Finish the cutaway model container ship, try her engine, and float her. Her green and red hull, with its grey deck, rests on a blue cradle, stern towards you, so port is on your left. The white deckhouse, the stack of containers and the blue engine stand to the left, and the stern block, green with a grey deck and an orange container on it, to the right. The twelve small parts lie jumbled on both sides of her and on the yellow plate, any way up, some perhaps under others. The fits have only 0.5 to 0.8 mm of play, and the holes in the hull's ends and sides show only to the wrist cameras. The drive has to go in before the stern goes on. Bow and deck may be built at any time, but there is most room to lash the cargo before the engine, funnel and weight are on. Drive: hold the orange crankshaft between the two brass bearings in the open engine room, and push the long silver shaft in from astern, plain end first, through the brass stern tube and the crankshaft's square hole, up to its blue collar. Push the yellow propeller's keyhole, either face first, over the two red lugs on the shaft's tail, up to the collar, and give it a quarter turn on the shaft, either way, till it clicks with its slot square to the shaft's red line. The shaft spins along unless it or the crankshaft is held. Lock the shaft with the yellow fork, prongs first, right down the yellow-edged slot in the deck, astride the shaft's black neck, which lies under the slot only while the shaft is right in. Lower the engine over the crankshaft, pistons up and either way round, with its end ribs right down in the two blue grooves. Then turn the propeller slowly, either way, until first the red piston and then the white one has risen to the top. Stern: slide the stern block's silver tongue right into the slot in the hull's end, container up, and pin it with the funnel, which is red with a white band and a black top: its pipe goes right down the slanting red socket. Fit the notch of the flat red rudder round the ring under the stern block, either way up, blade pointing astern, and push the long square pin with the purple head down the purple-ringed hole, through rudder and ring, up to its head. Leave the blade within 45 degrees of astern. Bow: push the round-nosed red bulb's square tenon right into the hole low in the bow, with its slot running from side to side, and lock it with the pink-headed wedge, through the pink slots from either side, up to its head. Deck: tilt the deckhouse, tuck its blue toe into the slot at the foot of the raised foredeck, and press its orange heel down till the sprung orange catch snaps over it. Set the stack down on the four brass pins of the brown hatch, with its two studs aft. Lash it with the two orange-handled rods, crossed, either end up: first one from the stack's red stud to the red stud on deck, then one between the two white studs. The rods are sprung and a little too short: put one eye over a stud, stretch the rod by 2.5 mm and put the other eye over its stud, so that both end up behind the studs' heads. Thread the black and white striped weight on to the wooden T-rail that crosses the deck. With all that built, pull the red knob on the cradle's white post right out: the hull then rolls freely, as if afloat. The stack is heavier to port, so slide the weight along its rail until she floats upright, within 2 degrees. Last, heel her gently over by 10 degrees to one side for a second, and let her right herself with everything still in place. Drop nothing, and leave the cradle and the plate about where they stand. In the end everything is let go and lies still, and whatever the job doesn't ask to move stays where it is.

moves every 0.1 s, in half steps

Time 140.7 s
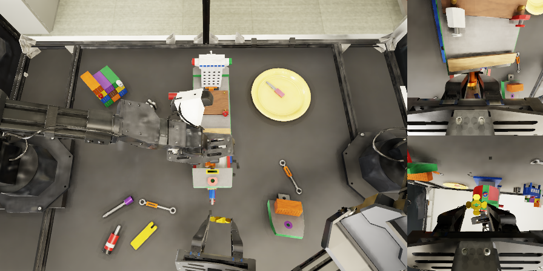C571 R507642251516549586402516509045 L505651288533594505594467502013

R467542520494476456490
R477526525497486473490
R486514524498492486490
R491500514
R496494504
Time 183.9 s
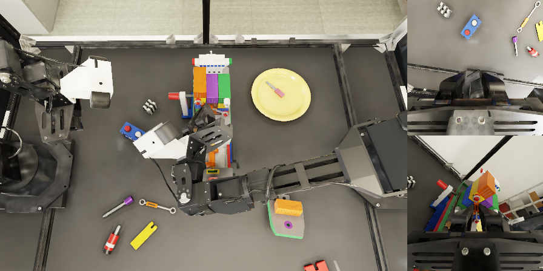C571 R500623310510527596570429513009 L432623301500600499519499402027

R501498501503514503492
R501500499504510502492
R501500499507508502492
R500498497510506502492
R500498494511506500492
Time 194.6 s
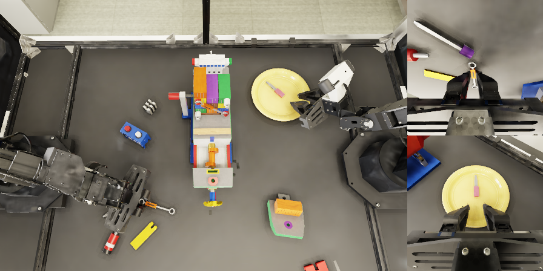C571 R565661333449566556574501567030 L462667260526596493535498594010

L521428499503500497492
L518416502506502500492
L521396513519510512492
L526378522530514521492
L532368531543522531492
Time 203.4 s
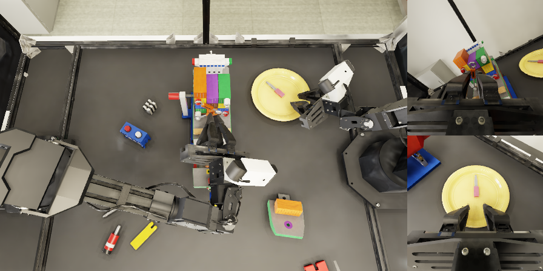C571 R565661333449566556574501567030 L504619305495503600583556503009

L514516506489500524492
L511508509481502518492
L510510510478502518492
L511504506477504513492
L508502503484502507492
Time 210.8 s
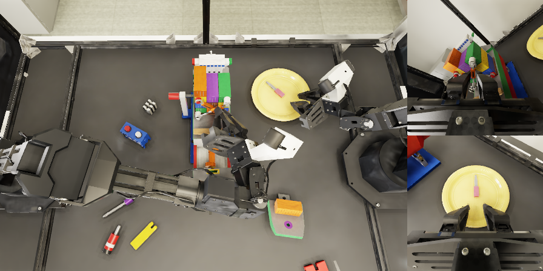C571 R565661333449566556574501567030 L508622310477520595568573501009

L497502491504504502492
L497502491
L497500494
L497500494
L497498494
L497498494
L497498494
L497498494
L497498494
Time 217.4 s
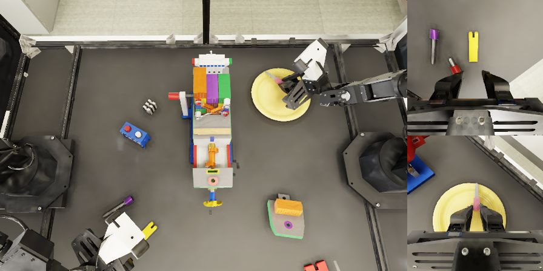C571 R555659348454572552568490573013 L453656233513599511572499431038

R470490553489494480490
R473494533489500491490
R475492520489502494490
R457490521490488507490
R444484514487484512490
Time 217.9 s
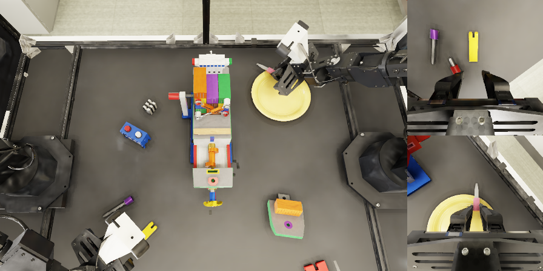C571 R549658355455577545561489579013 L453656233513599511572499431038

R450484505487482509490
R466488499487486498490
R487494504491490487490
R507498513497492476490
R475492535487464468490
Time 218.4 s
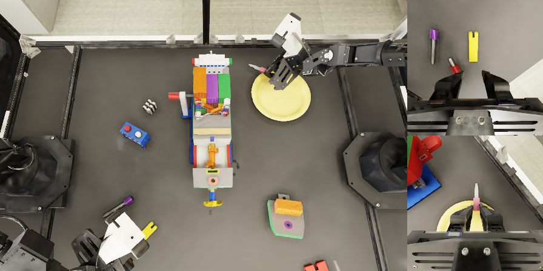C571 R544657355453582533555498583013 L453656233513599511572499431038

R451486527486442483490
R458486514490454498490
R444480492489452524490
R439482467493450537490
R442484447496454545490
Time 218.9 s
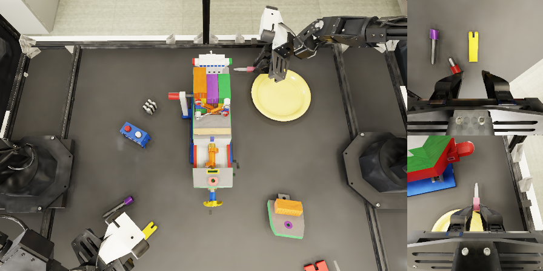C571 R534655354439579507514502599013 L453656233513599511572499431038

R442480447501468542490
R440480447503474538490
R453486464502484526490
R466492472499492517490
R479496481498496510490
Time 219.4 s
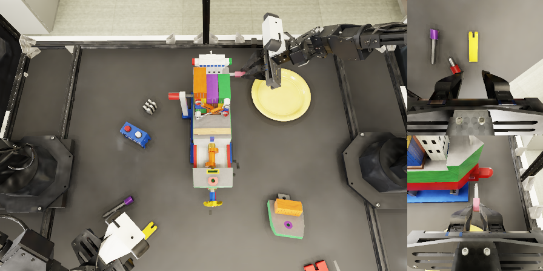C571 R525653349424565500500500600013 L453656233513599511572499431038

R488496484498496504490
R491496484
R491498484
R491498484
R491498484
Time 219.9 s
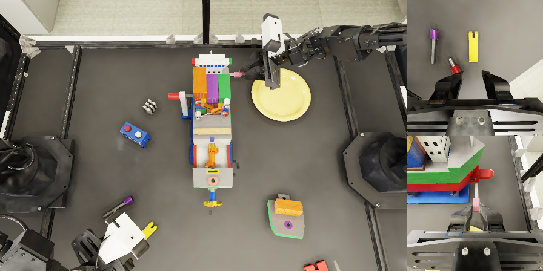C571 R525653348423564499499500600013 L453656233513599511572499431038

R493496487
R496498493
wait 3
R497498497
R496498498
R496498498
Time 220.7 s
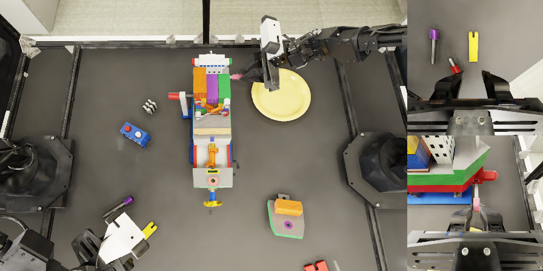C571 R524652347423564498498501600013 L453656233513599511572499431038

R493498498499502499490
R493500501
R491498503
R494498505
R494496508
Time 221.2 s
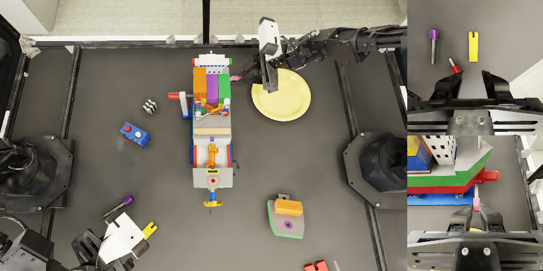C571 R523653346424565497498502600013 L453656233513599511572499431038

R493496507
R494496508
R494494508
R496498507
R496500504
hold
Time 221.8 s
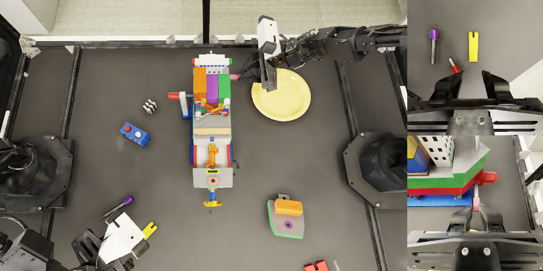C571 R522652347424565498499501600013 L453656233513599511572499431038

R497500500
R496498501
R494498500
R494500500
R496500498
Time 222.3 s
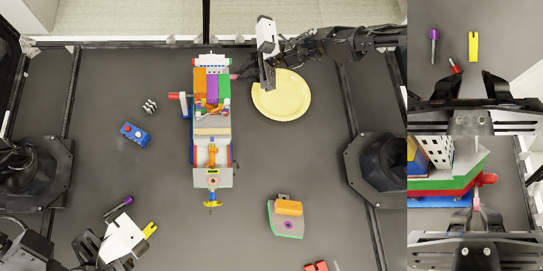C571 R521652347424564498499501600013 L453656233513599511572499431038

R496500498
R496500498
hold
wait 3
R497500500
R494500500500498503490
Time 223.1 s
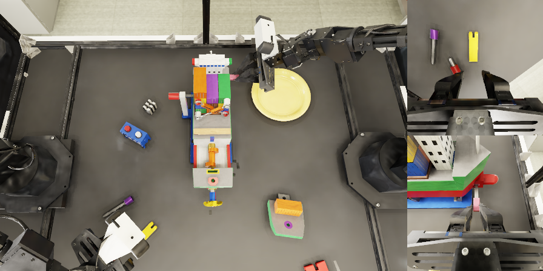C571 R521652347424564498499501600013 L453656233513599511572499431038

R493500498
R493500498499500501490
R492500500
R492500500
R493500501
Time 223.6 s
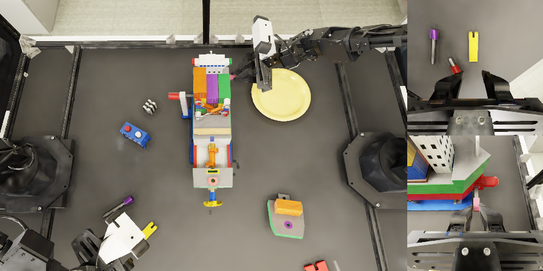C571 R519653347423564498499502600013 L453656233513599511572499431038

R494500500
R493500498
R493500498
R494500500
R494500500
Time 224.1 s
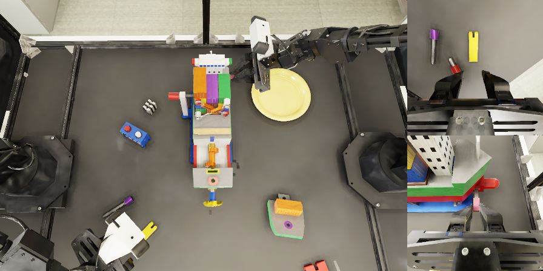C571 R518653346423564498499502600013 L453656233513599511572499431038

R493500501
R493500498
R492498500
R492500500
R490500501
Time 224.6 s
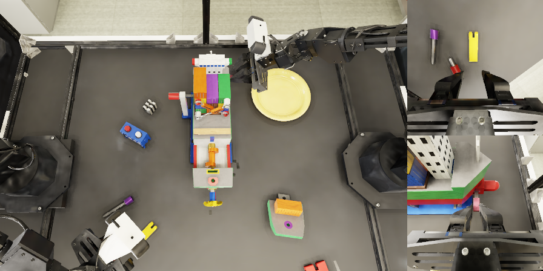C571 R516653346423564498499502600013 L453656233513599511572499431038

R492500500
R489500500
R489500500
R489498500
R492498500
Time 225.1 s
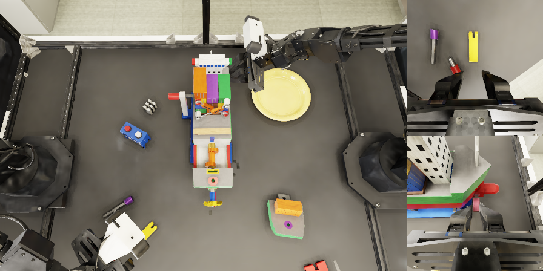C571 R514653347423564498499502600013 L453656233513599511572499431038

R490498498
R489500497
R489500500
R489500500
R494498500
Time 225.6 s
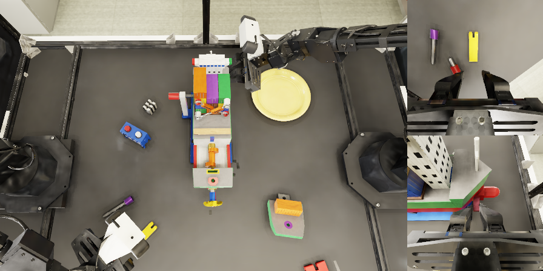C571 R512653347423564498499502600013 L453656233513599511572499431038

R497498500
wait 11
R500500500
hold
hold
R501500501500500500514
R503500503500500500511
R504500502500500500508
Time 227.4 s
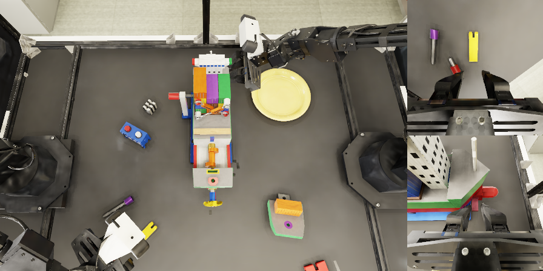C571 R512653347423564498499502600022 L453656233513599511572499431038

R503500497
R513494496
R523488498499500501500
R530480497
R537472501
R531476504
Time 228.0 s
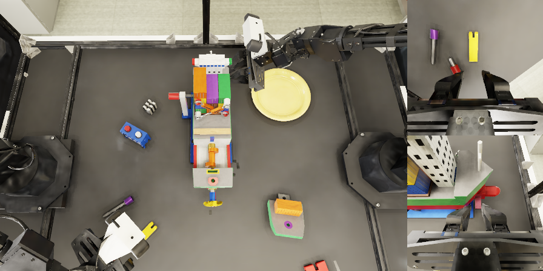C571 R514650346423563497498503600022 L453656233513599511572499431038

R527480505
R521488505
R518494505
R517494506
R517496506
R517496506
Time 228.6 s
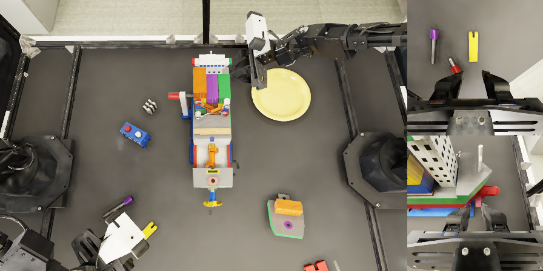C571 R515649345423563497498503600022 L453656233513599511572499431038

R517496506
R512496507
R510500505
hold
hold
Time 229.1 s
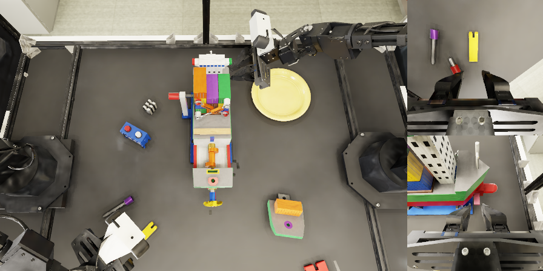C571 R517648346423564498499503600022 L453656233513599511572499431038

hold
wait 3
R516486496503500497478
R534472493504504499478
R552462462507512499490
R563458436510520499500
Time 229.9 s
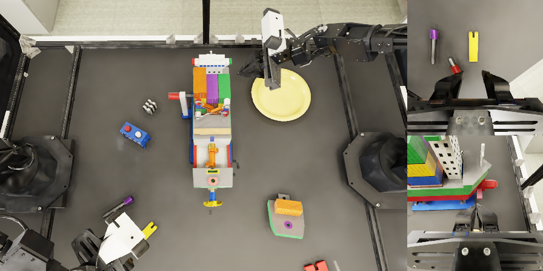C571 R524643343423564504504499600000 L453656233513599511572499431038

R568456406513532499500
R570460385514538500500
R564468369514544503500
R558474369514548506500
R540492370513550505500
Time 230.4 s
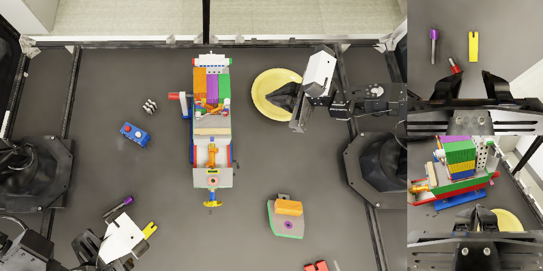C571 R537632317426558535536490593000 L453656233513599511572499431038

R526506410507534502500
R519510411510536502500
R515508445508530500500
R495504404511532506500
R478498383511546515500
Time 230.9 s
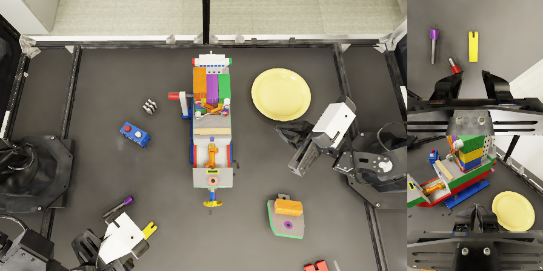C571 R540633298437554556563492578000 L453656233513599511572499431038

R467502350514552517500
R466508346515554516500
R454522357514554515500
R444532364515550513500
R428544373517546512500
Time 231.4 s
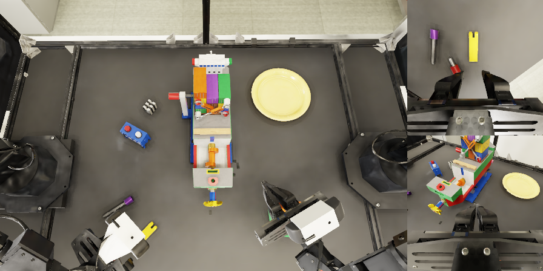C571 R530637266460543581589497546000 L453656233513599511572499431038

R418548383517542512500
R409554399515538510500
R402554413515534508500
R406552440515528505500
R412546464514524506500
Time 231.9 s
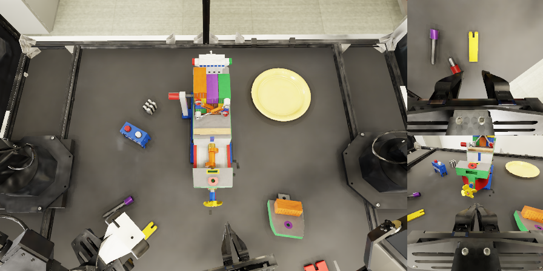C571 R510649247481533592598498521000 L453656233513599511572499431038

R442522511510514507500
R472504546507508507500
R487494548504502504500
R493490539
R497484520
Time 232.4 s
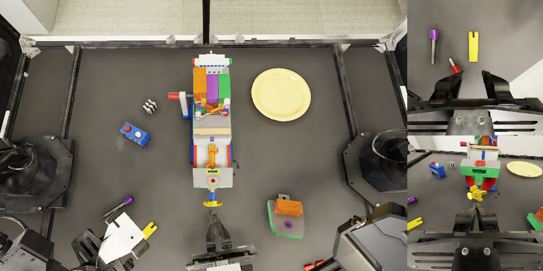C571 R505653253485530594599498516000 L453656233513599511572499431038

R497482508
R497482503503500506500
R497482500503500506500
R497482500503500506500
R497482500
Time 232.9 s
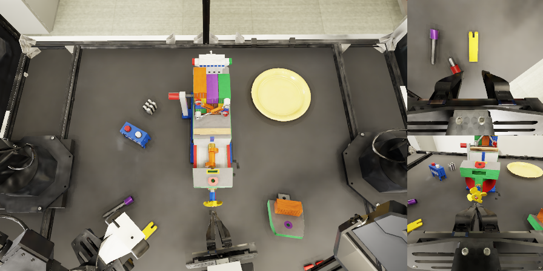C571 R505652254485529594599498517000 L453656233513599511572499431038

R497486500
R497490500
R499494499
R499496499
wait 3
R498498504
R498498504
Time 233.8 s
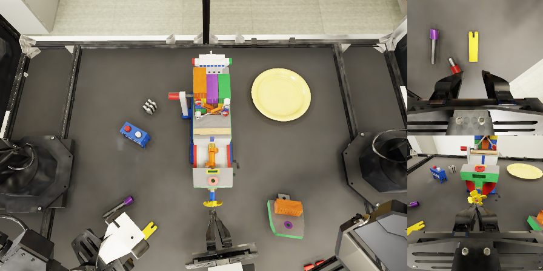C571 R505650254484528595599500516000 L453656233513599511572499431038

R498498507
R500502511
R500502514
R501504516
R500504514
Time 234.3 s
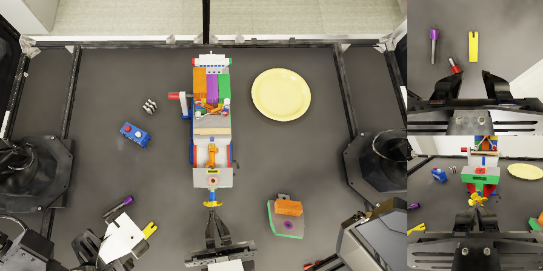C571 R504650255484529594599501517000 L453656233513599511572499431038

R502504514
R501504513
R500504514499502499500
R501504513
R501504516
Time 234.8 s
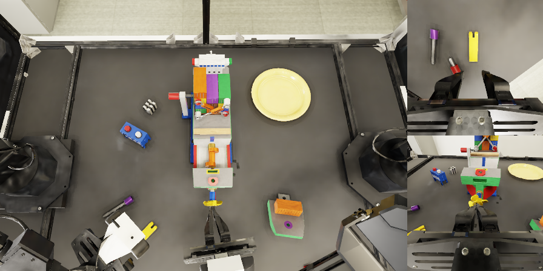C571 R504649257484529594599501516000 L453656233513599511572499431038

R502504514
R502506514
R504506510
R503506509
R503508509
R503506509
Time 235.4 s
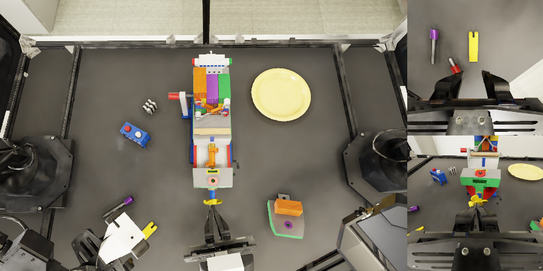C571 R504649258484530594599501516000 L453656233513599511572499431038

R503504509
R501504504
R501504504
R501504504
R501504504
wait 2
R502506482500500497500 L508514509
R501510460 L516532520
R517508454490486493540 L518546522
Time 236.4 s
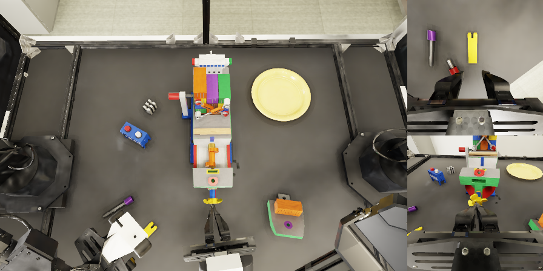C571 R504650257486531594599500515005 L454659233513599511572498430038

R531504449481472488540 L516554520
R551496461464454479532 L508546514
R565488475453442476512 L504536510
R571490497443436474500 L503524509
R575496507441436473500 L501518507
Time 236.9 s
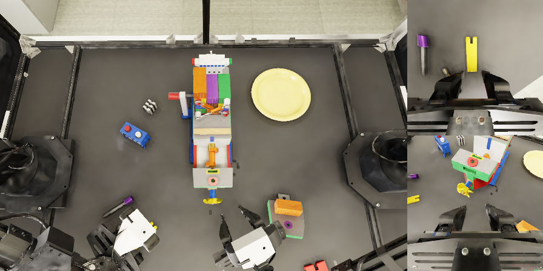C571 R517649255464561570587494549041 L455667234513599511571499429038

R578498510440434471500 L501514507
R579502511442436470500 L500512508
R580502507439436470500 L500508508
R583504504439436470500 L501506507
R581502501437438471500 L498506507
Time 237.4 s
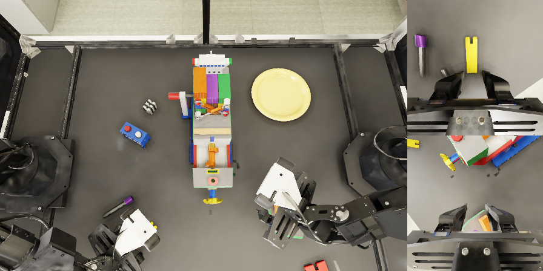C571 R535647260462591515551507586041 L455668234513599511571499430038

R581500498436442472500 L500504508
R574500497439450472500 L501502504
R567498495441454473500 L501502504
R557504491451460474500
R549508487457468474500
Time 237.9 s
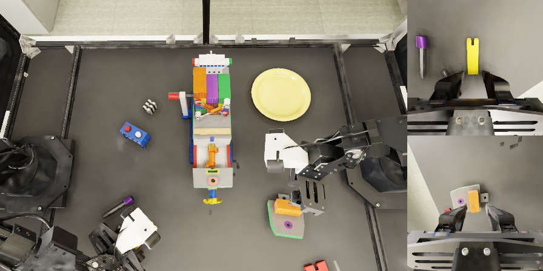C571 R550645264483593468518535592041 L455668235513599511572499430038

R534514484468476481500
R525520482476480486500
R512518483486488491500
R503514486495494494500
R502514487497496494500
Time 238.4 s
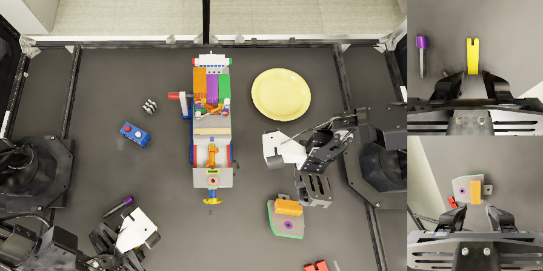C571 R554646264492589456513545588041 L455669235513599511572499430038

R500512489499494496500
R500512489499494496500
R500514489499496496500
R499508490
R499504490
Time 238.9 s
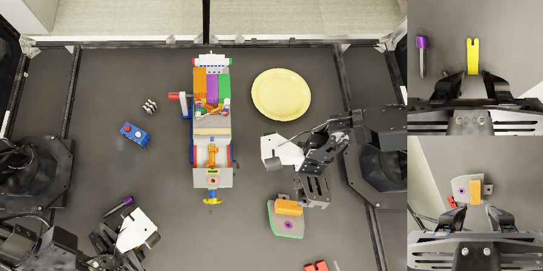C571 R555647263494589455513545588041 L455669235513599511572499430038

R500502494
hold
hold
hold
L500500500500502500462
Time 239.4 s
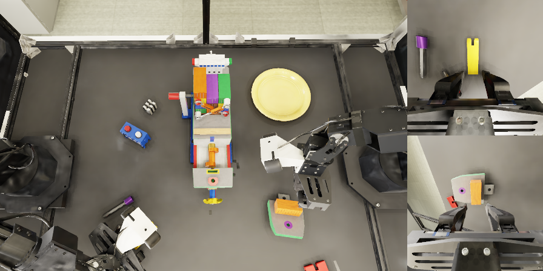C571 R555648262494589455512545588041 L455669235513599511572499430031

L500498500500502500462
L500500500500500500477
L500498500500500500480
L500498500500502500480
L500498500500502500480
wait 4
L506476495497500497490
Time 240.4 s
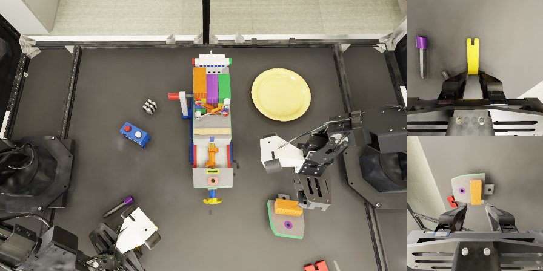C571 R555648262494589455512545588041 L455668235512599511571499430021

L512452489496500496490
L517428501500508494490
L521418513506518497490
L532406546518538499490
L543398572530556502490
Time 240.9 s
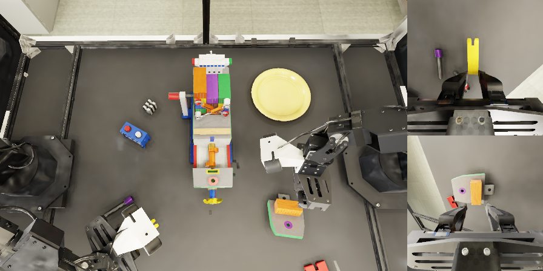C571 R555648262494589455512545588041 L458654241514598517557506418021

L554392590541570508490
L559390595548578513490
L566396591555582520490
L571404587560582526490
L572412580563578535490
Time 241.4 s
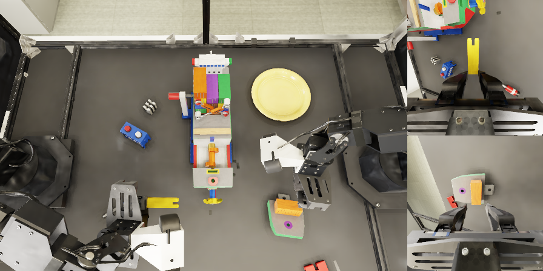C571 R555648262494589455512545588041 L470633261516588545491547412021

L574420573564574539490
L574424565565568546490
L576428561569564550490
L577434554569556559490
L579438549570548563490
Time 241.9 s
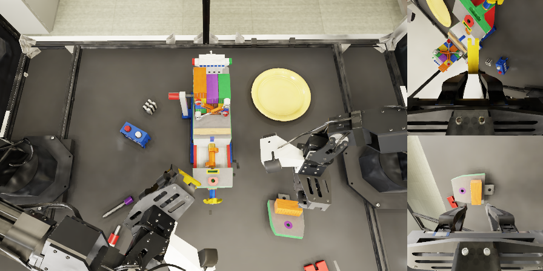C571 R555648262494589455512545588041 L485619275515563577427559465021

L578450537566536567490
L577460527563526570490
L569476509554514567490
L561486498546506561490
L549498487535500549490
